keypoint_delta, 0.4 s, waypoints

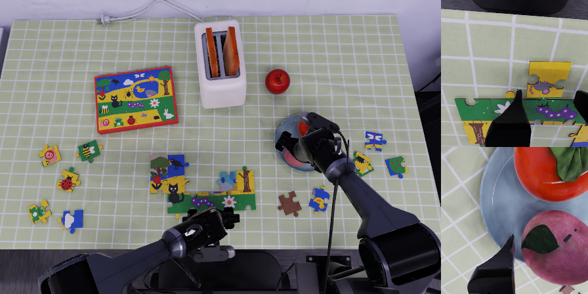R 229 812 189, 9 99 13, 86 -1 -51, 93. L -24 827 10, -1 99 10, -100 0 -5, 68. Camera 848, 0 97 25, 100 0 0

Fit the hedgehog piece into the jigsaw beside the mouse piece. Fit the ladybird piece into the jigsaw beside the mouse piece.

R499481498495500502503501499 L416480520507505456493498536
